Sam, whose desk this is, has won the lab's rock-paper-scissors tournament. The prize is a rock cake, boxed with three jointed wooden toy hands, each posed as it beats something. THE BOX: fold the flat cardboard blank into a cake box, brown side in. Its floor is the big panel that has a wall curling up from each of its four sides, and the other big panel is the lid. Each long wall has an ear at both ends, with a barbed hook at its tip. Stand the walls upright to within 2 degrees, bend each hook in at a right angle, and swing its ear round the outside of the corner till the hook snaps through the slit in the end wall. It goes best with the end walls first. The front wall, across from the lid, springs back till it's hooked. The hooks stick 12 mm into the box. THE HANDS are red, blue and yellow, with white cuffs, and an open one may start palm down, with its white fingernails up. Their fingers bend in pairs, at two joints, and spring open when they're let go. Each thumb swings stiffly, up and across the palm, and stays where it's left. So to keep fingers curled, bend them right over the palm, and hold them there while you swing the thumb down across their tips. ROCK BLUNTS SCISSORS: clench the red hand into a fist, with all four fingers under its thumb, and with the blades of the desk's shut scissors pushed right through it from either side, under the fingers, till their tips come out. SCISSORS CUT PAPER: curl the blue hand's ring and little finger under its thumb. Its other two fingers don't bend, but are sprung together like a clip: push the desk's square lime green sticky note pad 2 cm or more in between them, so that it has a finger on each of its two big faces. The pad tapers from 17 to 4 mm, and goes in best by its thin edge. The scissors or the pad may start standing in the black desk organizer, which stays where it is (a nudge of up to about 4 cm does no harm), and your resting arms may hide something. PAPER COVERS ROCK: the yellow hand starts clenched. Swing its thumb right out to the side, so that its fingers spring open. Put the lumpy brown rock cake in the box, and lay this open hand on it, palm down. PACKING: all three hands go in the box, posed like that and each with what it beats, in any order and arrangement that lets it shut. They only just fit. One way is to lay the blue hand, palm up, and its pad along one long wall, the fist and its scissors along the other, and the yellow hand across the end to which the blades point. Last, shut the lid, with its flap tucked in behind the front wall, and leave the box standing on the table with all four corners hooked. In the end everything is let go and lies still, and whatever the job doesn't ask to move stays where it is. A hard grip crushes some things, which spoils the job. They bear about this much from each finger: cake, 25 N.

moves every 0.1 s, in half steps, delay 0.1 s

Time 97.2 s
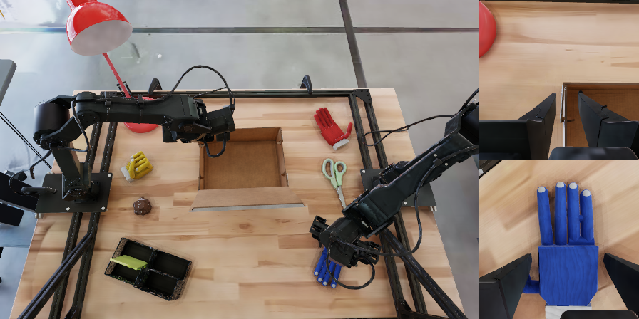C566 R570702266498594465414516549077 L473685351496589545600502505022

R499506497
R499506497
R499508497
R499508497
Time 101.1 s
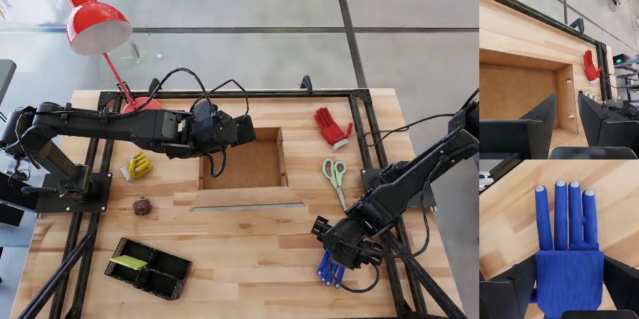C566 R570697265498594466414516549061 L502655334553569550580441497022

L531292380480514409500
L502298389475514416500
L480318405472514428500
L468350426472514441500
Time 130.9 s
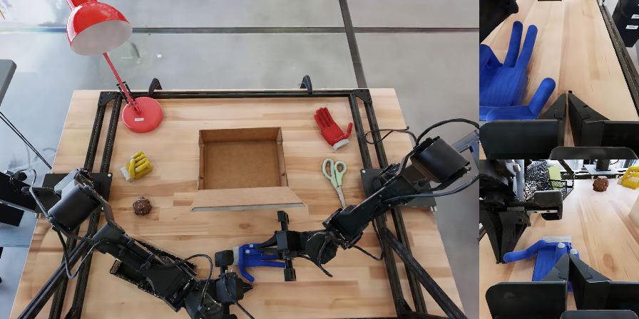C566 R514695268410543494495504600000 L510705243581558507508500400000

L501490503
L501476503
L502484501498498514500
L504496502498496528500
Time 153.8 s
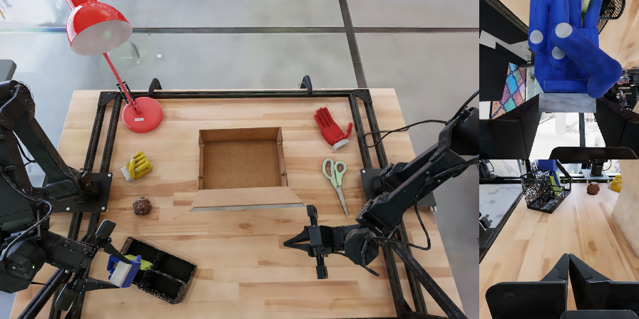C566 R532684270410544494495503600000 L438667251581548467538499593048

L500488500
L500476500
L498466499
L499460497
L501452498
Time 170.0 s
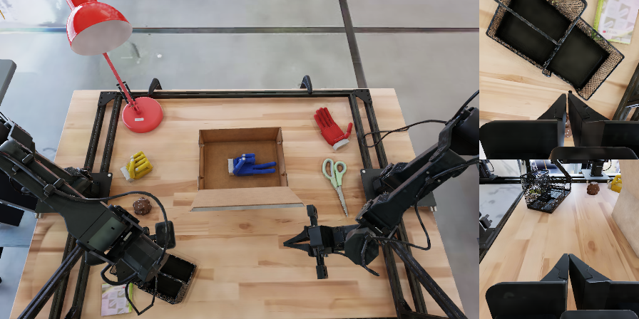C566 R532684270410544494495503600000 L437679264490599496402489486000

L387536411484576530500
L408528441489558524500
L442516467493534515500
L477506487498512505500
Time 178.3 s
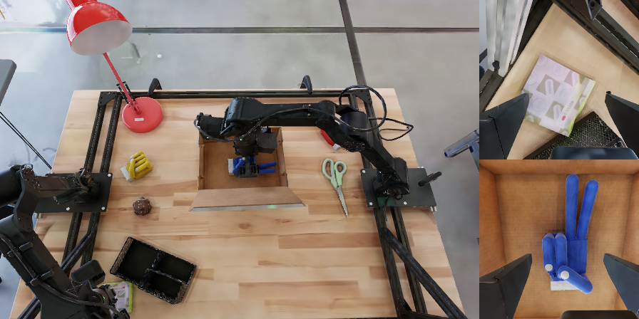C566 R510694333512599501504500400077 L417701238479598502444487582079

R500520500 L501510498497516497500
R500518500 L500510496497516497500
R499516502 L500508496499514497500
R500516500 L501504498499512497500
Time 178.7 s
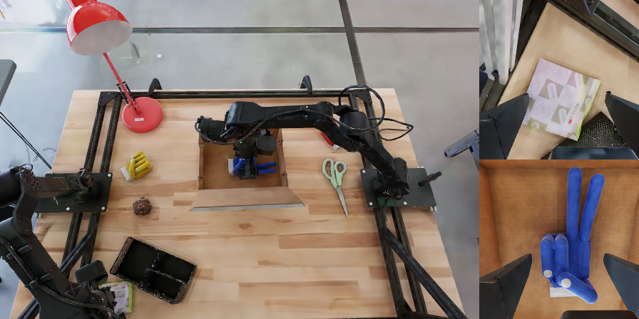C566 R510697333512599501504500400077 L417703237482598502452489587079

R500518500 L501504498498512499500
R500514500 L501504498496510498500
R500512500 L500504500498508499500
R500514500 L498502499498508499500
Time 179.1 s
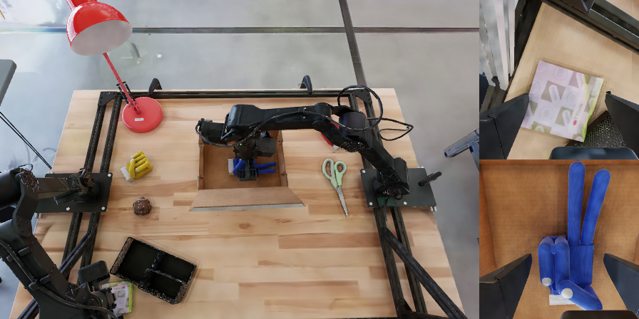C566 R510700333512599501504500400077 L417704237483598502458491590079

R500512500 L498500499498506499500
R500510500 L500502500499506497500
R500510500 L500502500501506498500
R500510500
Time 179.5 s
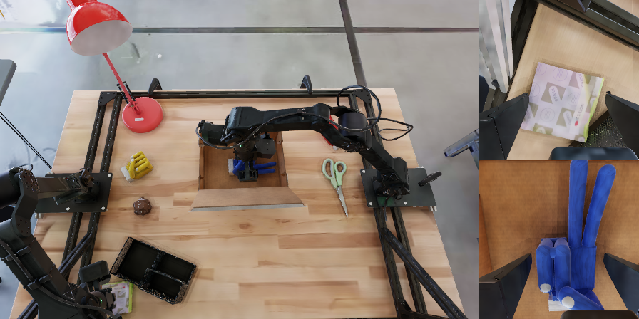C566 R510702333512599501504500400077 L417704237484599502462492592079

R500510500 L501500498498506499500
R500510500 L501502498496508498500
R500510500 L500502500498510499500
R500508500 L500502500498510499500
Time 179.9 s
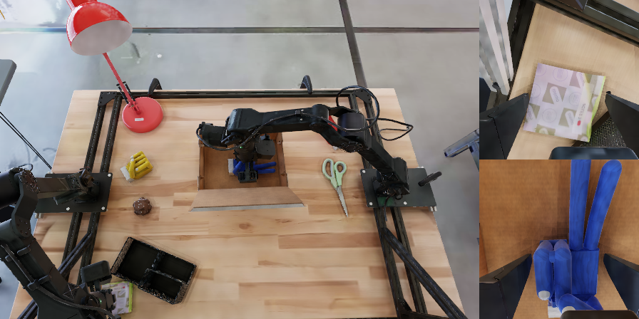C566 R510704333512599501504500400077 L417704237484599501465493594079

R500508500 L500502500498512499500
R500508500 L500502500496516498500
R500508500 L500502500497512497500
R503506499 L498502499499510497500
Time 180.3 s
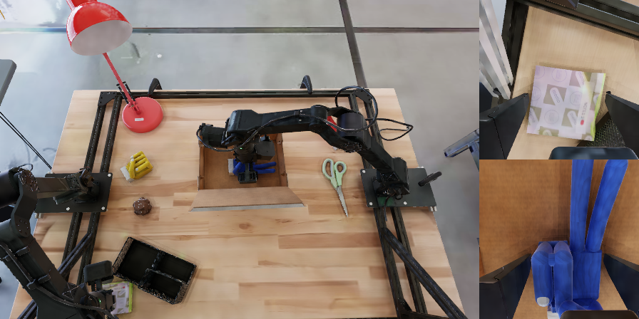C566 R510706333512599501504500400077 L418704236485599501475495597079

R500506500 L500500500498512499500
R500504500501500498460 L500500500498510499500
R500502500501500498460
R497500501500500500460
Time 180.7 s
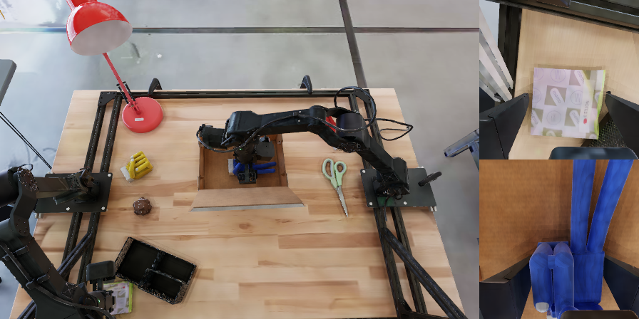C566 R510707333512599501504500400065 L418704236486599501481497598079

R500500500500500500460
R500500500500500500460
R500500500500500500460
hold
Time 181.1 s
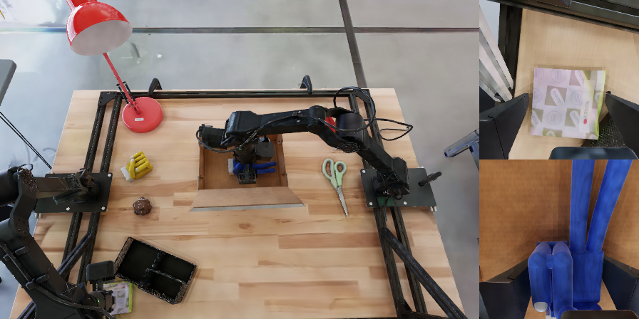C566 R510707333512599501504500400061 L418705236487599501481497598079

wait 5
L497504501504500502500
L498506499506502501500
L498508499508502502500
L498506499506502501500
L498506499
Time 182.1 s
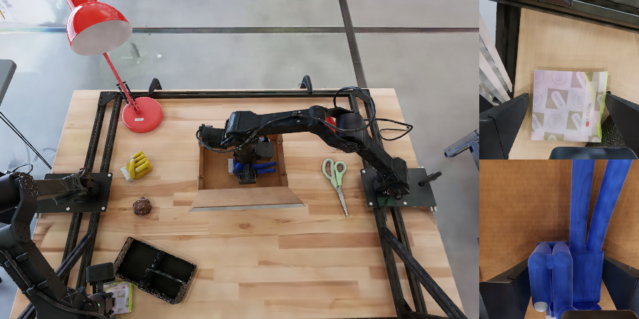C566 R510707333512599501504500400061 L417706236486599504482493598079

L500506500
L499504502
hold
L499502502
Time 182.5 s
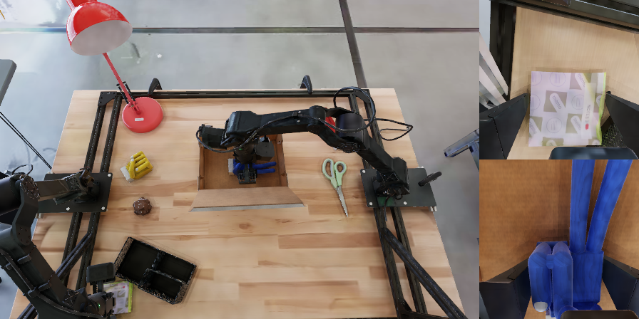C566 R510707333512599501504500400061 L417707236486599506482492598079

L500502500496498500500
L499504502494498499500
L500506500494500499500
L500506500494500499500
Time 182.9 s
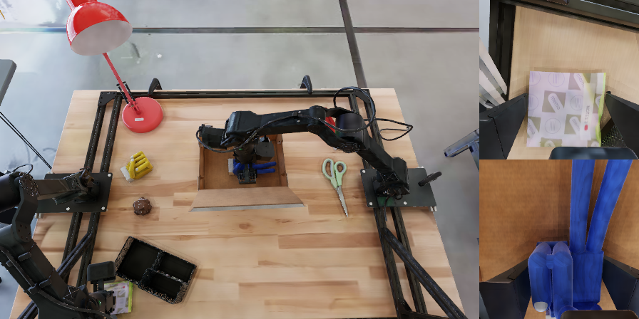C566 R510707333512599501504500400061 L417707237486599503481494598079

L500506500494500499500
L500504500
hold
hold
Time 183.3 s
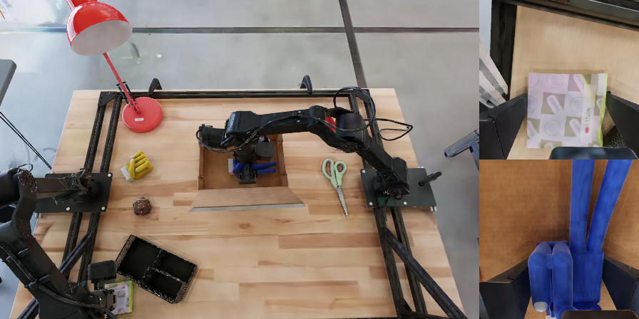C566 R510707333512599501504500400061 L417707236487599500481498598079

hold
L498502499500500500460
L497502501500500500460
L499502502500498500460
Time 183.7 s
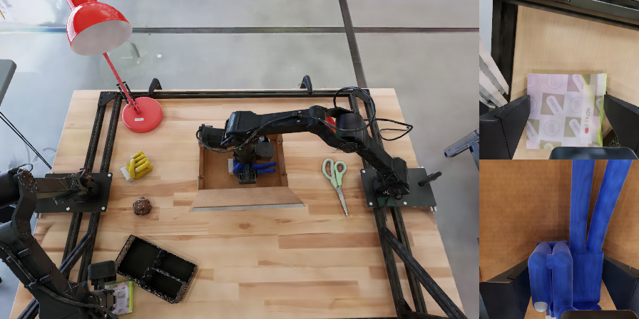C566 R510707333513599501504500400061 L417708236487599499481498598072

L499502502500500500460
L500500500500500500460
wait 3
R500488500 L500496500500498500490
R500476500 L501492498499494502490
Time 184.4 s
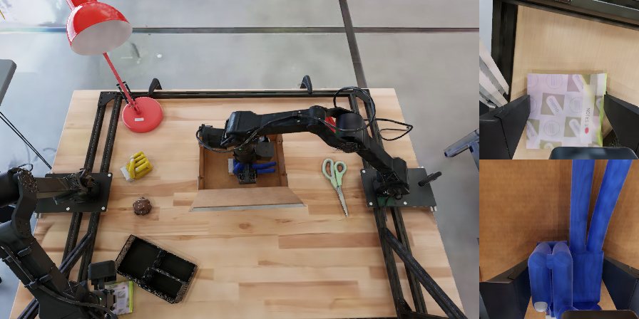C566 R510706333513599501504500400061 L417708236487599499481498598072

R500468500 L502488496499492502490
R497466501 L502486496497494501490
R498468499 L502486496497494501490
R498468499 L502486496497494501490
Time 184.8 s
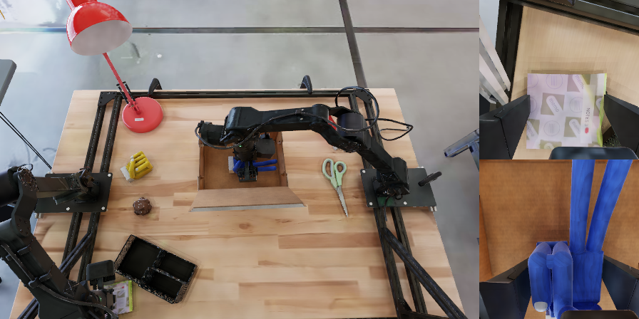C566 R510701333513599501504500400061 L417706236486599499477498597072

R499468502 L502486496497492501490
R497466501 L502486496497492501490
R499466502 L502486495497492501490
R499468502 L502486495
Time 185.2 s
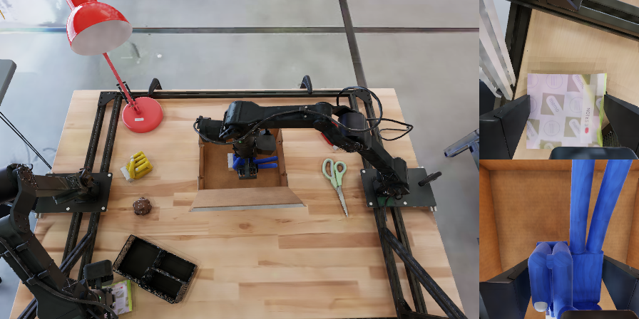C566 R510695333513599501504500400061 L417704236485599497472499596072

R497468501500500504490 L502486495497494501490
R498468499 L502486496497492501490
R500468500500500504490 L502484496497492501490
R500466500 L503486497499494502490
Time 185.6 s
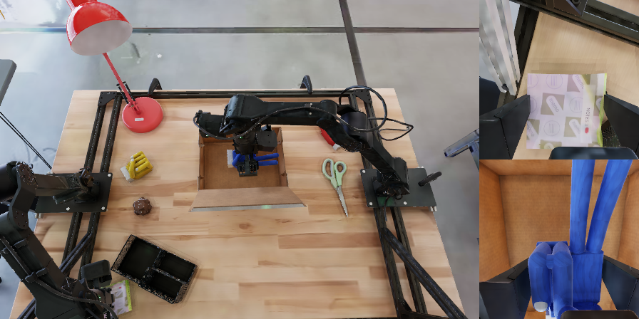C566 R510690333512599501504500400061 L417702236484599495467499595072

R497468501500500504490 L502484495497494501490
R497468501501500507490 L502486495497494501490
R500470500502500510490 L502486496497494501490
R500478500501500507490 L502488496
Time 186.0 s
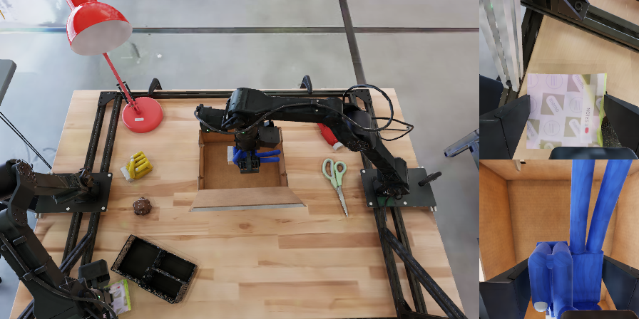C566 R510684333509600501504501400061 L417700235483598495464499593072

R501480494503498508490 L501488498498494499490
R501476487504496511490 L503486497498492499490
R503478488503496508490 L503488497497494501490
R500478491503496508490 L503488497499496502490
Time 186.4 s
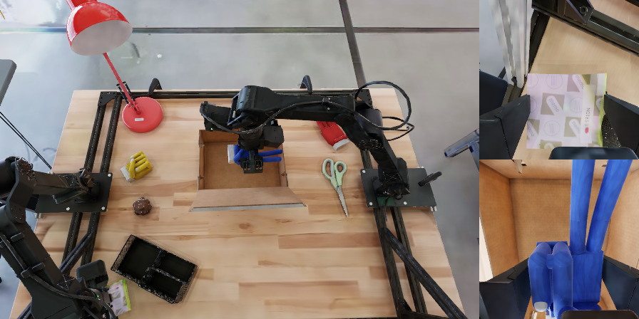C566 R510680331503600503505503400061 L418698235483598493460500592072

R501476487505496509490 L503486497499494502490
R502472486506496511490 L503484497497492501490
R502472486506496511490 L501484498497492501490
R502482492503496508490 L501488498
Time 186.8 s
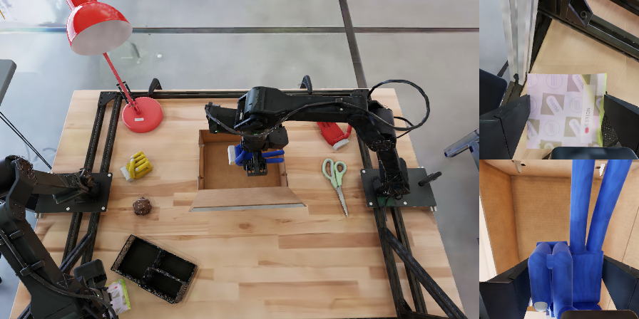C566 R511676329498600506508506401061 L418696235482598493457499590072

R502482490504496506490 L503488499498494499490
R503478488503496508490 L503488497498492499490
R502472486504496511490 L503484499497492501490
R502472486506496511490 L503484499497494501490
